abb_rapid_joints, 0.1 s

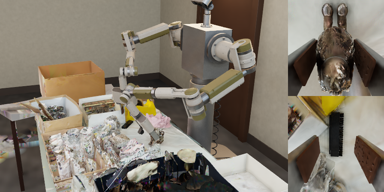R joints -17 89 -70 -102 -102 21, 445 -127 96, -16 -26 -95, -75 65 -5, 48. L joints 21 79 -65 -103 96 -60, 372 148 56, -57 -5 -82, 9 -100 0, 46. Camera 986 1676 890, -32 -88 -34, -94 34 0
T_ROB_R: MoveAbsJ [-16.8,89.1,-70.0,-102.0,-101.7,21.4], vmax, fine, tool0;
T_ROB_R: g_MoveTo 47.9;
T_ROB_L: MoveAbsJ [20.8,78.9,-65.5,-102.9,96.0,-59.6], vmax, fine, tool0;
T_ROB_L: g_MoveTo 46.0;

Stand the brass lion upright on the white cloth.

T_ROB_R: g_MoveTo 47.7;
T_ROB_L: MoveAbsJ [21.0,78.6,-65.9,-102.7,95.4,-59.3], vmax, fine, tool0;
T_ROB_L: g_MoveTo 0.3;
